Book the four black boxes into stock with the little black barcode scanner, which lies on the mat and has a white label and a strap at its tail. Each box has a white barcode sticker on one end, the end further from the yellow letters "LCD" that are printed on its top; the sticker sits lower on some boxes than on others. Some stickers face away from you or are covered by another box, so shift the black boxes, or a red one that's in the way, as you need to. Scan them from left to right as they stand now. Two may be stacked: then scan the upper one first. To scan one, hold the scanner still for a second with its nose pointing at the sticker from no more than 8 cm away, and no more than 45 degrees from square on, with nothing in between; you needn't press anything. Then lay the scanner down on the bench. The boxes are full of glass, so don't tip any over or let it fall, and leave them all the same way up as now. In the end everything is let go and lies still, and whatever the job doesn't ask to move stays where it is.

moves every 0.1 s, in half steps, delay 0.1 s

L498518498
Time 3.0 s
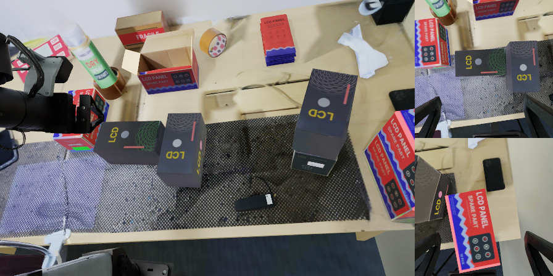C559 R595604308506589545599499489098 L417598325508588547599499485098

L496534498502500500500
L494554497506500499500
L491560491510498499500
L493540487508500499500
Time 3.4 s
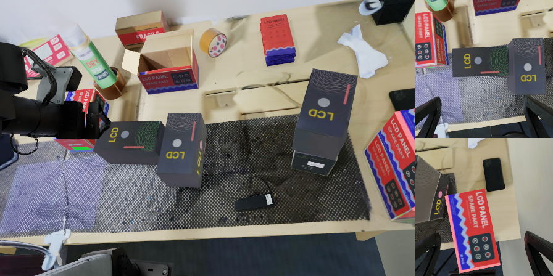C559 R595604308506589545599499489098 L416607325507588547599499486098

L495542488508502497500
L495552494512502497500
L497548490508502497500
L499552490508502497500
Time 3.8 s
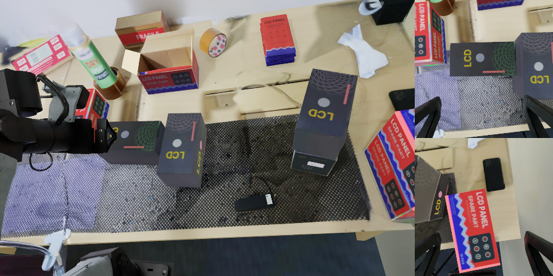C559 R595604308506589545599499489098 L415618324507587549599499488098

L497556494512504497500
L499554492510504497500
L499558488510504497500
L499560490512504497500
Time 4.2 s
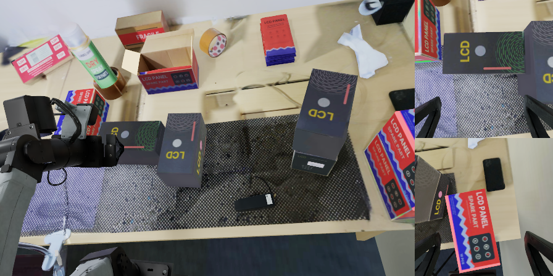C559 R595604308506589545599499489098 L414629322507586551599499488098

L499560486510502495500
L501560488510504495500
L499564488512504497500
L501564488510504497500
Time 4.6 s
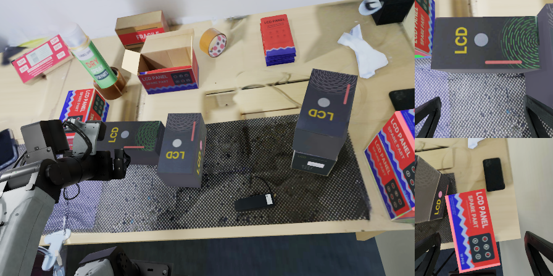C559 R595604308506589545599499489098 L412642320507583555599499489098

L501568492510504497500
L502568502512504497500
L504560502512504497500
L509552507510504495500
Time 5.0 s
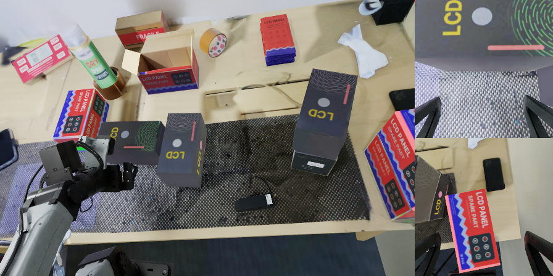C559 R595604308506589545599499489098 L412655319507580559599499490098

L511544513510504495500
L513540513507502493500
L515530509505502493500
L517520510505502493500
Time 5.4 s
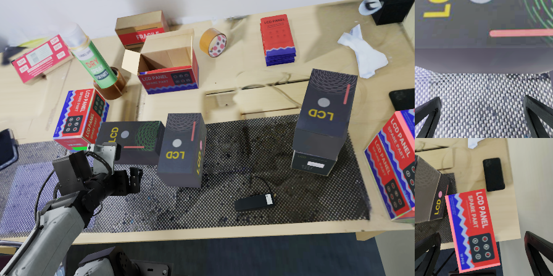C559 R595604308506589545599499489098 L412663321507577563599500490098

L521514512507504493500
L521512512507504493500
L519512510505504493500
L519510510505504493500
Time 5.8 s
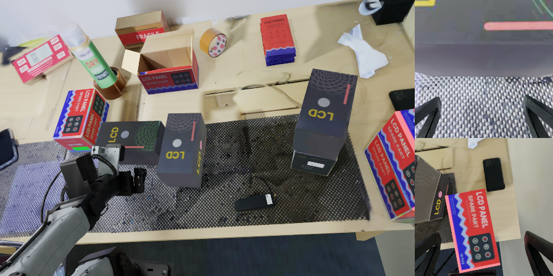C559 R595604308506589545599499489098 L413666322508575566599499490098

L521510510505504493500
L521510510505504493500
L517506506504504496500
L512500503
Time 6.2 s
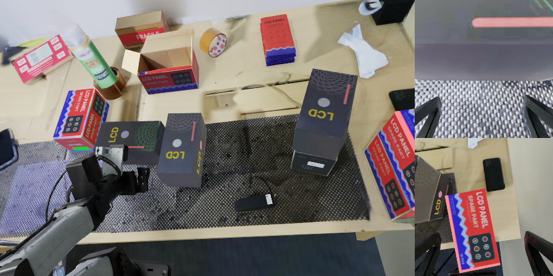C559 R595604308506589545599499489098 L415668324509573567599497489098

L508496503
L509494505
L509494505
L509494505
L509494505
L509496505
L506496503
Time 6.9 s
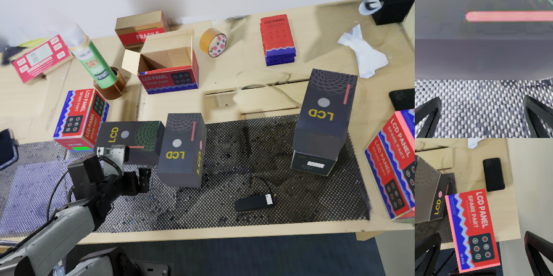C559 R595604308506589545599499489098 L415669324510573567599497489098

L504496502
L504498502
L504498502
L504498502
L504498502
L504498502
L504498502
L504498502
hold
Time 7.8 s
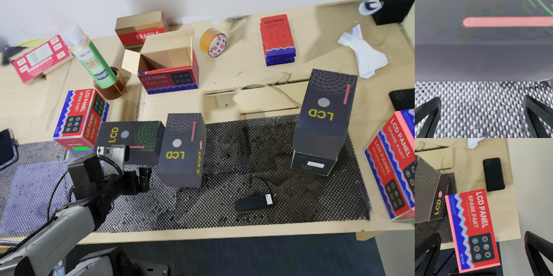C559 R595604308506589545599499489098 L416668324510573568599497488098

hold
hold
L503498508
L502498516
L502500526
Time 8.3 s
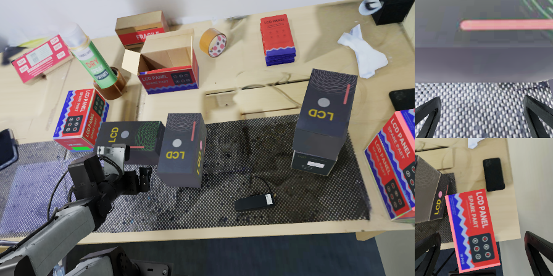C559 R595604308506589545599499489098 L416669324511573568599496488098

L502494538
L501484550504496500500
L496474561506492501500
L493474569506488503500
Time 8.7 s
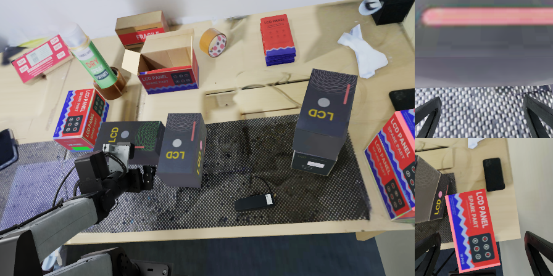C559 R595604308506589545599499489098 L418671327514574566599494486098

L491476575506484503500
L490474583509482505500
L487466592511480505500
L485462596513478505500
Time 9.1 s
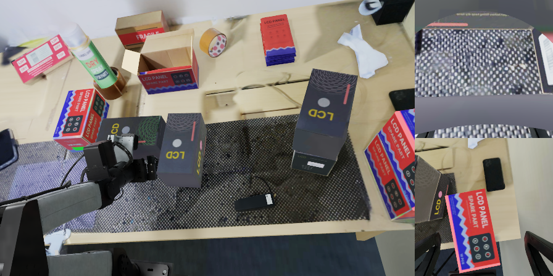C559 R595604308506589545599499489098 L419673334511576564599493490098

L483462596513478505500
L481464576513482505500
L481462572515482507500
L483464570513484507500
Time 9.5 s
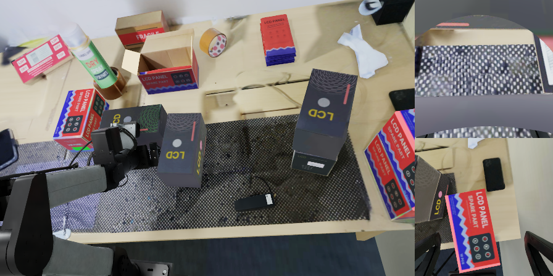C559 R595604308506589545599499489098 L420673342508576564600493496098

L481464576513484507500
L482462564515486505500
L481464558513488505500
L483466554513490505500
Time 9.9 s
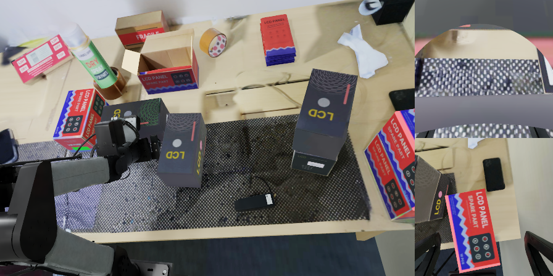C559 R595604308506589545599499489098 L419672347505576565600493500098

L481464558513490507500
L483466556513490507500
L483464558513490507500
L483466556511490507500
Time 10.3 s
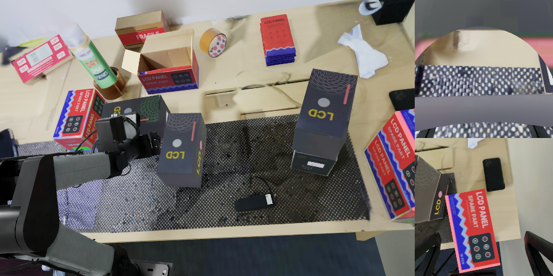C559 R595604308506589545599499489098 L419672350504576565600494502098

L485464552511492507500
L484466546511492505500
L486466540511492505500
L486468538511492505500
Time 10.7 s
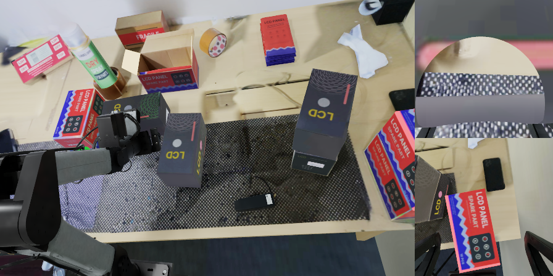C559 R595604308506589545599499489098 L419672352503576565600494503098

L486468538511494505500
L485468536511494505500
L485468536511494505500
L485468536511494505500
L485468536511494505500
L485468536511494505500
L487470531511494505500
L490478521509494505500
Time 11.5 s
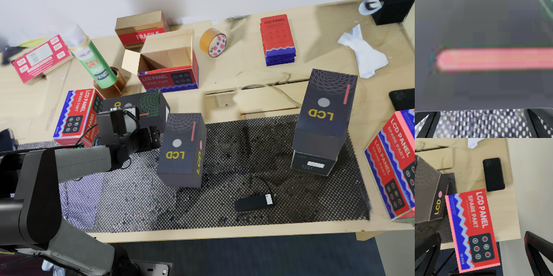C559 R595604308506589545599499489098 L418670355502575567600495504098

L493488513504496504500
L495492509
L495490509
L495492507
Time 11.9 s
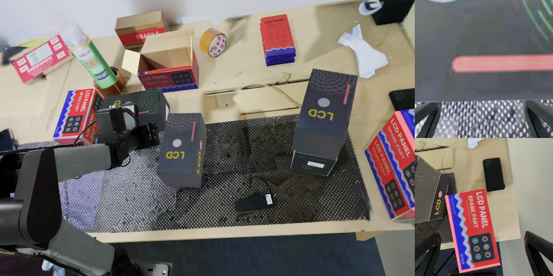C559 R595604308506589545599499489098 L418669356500574568600496504098

L495492507
L495492507
L495492507
L495492507
L497494506
L496496502
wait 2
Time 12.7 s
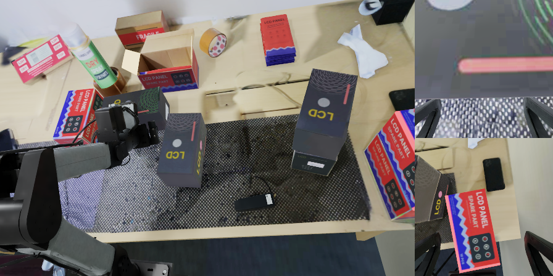C559 R595604308506589545599499489098 L417668357499573568600496505098

L498490484
L497484466500502500500
L495474452496510500500
L494470440492516499500
L497472426486526499500
L504466421484534500500
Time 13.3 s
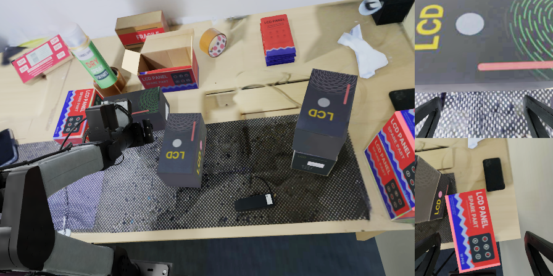C559 R595604308506589545599499489098 L415661353499573568600498504098

L523438425488542501500
L536412436492548505500
L557394450499552506500
L572392453501554508500
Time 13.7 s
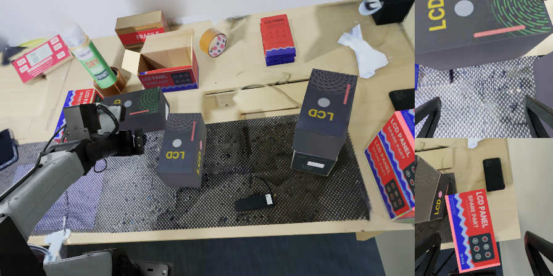C559 R595604308506589545599499489098 L416650341507580559599500489098

L586426454497552506494
L594454457494550505494
L579480464494540501500
L579492462492536501500
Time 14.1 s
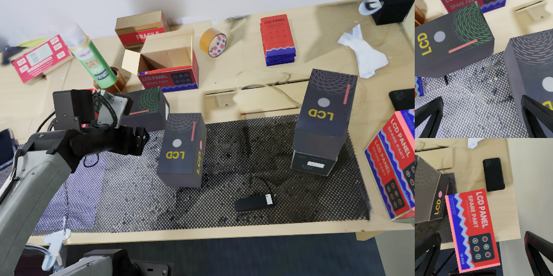C559 R595604308506589545599499489098 L427637336515582556594505467093

L584496458492536499500
L567500465494530499500
L563504464492528501500
L572508459490532501500
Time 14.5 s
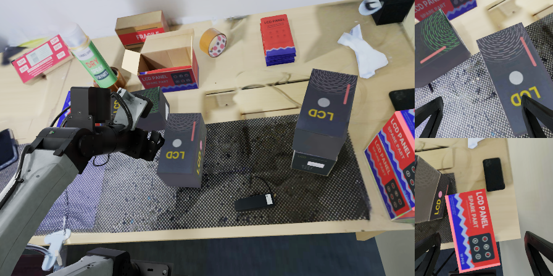C559 R595604308506589545599499489098 L438635332523583550588505453093

L557508464492526501500
L557512464490526503500
L566518457488528503500
L555518463488524503500
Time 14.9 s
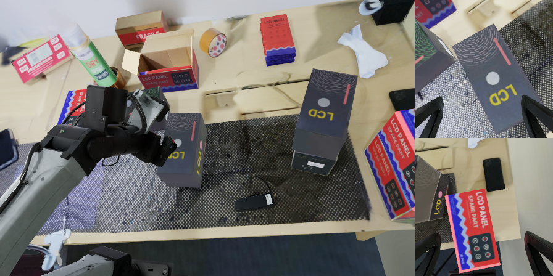C559 R595604308506589545599499489098 L448634329528584546581505441093

L554522459486524503494
L562522454486526505494
L552520461488522503500
L552522457486522503500
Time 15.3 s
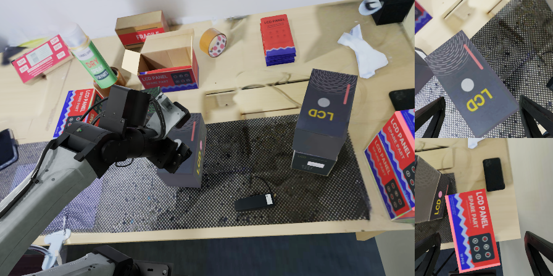C559 R595604308506589545599499489098 L459635324532586540572506430088

L558522452486526505500
L550522457486522503500
L550524453486524503500
L557524446484526506500
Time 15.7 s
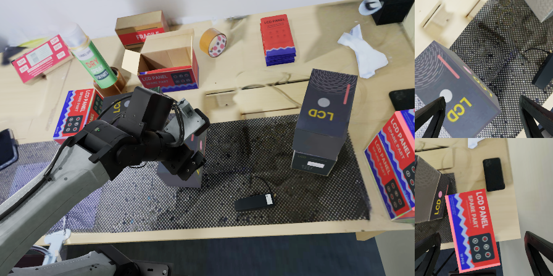C559 R595604308506589545599499489098 L468636320534588534563505422088

L550524451486524505500
L552528451486524505500
L557530446486526505500
L553530449486524505500
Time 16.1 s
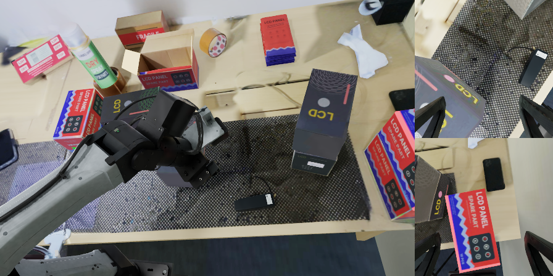C559 R595604308506589545599499489098 L477637314536589527552505415088

L551534449486524505500
L555538446486524505500
L557538444486524505500
L555546444487526507500
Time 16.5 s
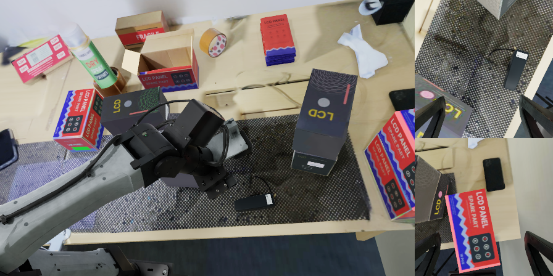C559 R595604308506589545599499489098 L487641308537591519540503409088

L551548445487526507500
L547550447487526507500
L534544453486522505500
L524542461488522505500
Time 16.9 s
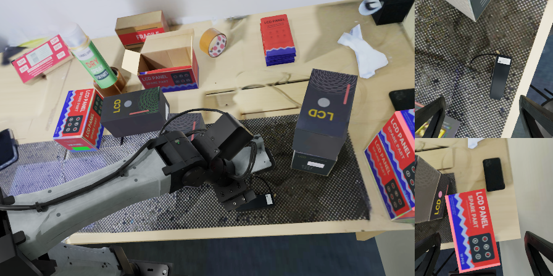C559 R595604308506589545599499489098 L496647302535593513530502405088

L517542466488522505500
L513542469489524507500
L509540469489522507500
L509534469490520505500
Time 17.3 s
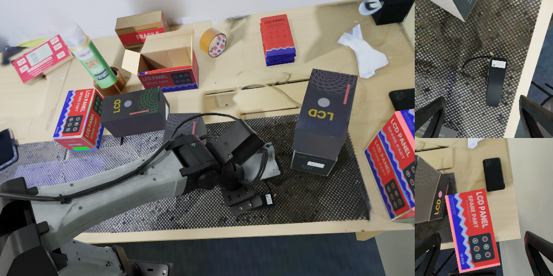C559 R595604308506589545599499489098 L499651301533594509523502403088

L507530469490518503500
L505530469488518503500
L503534470488518503500
L503534468488516505500
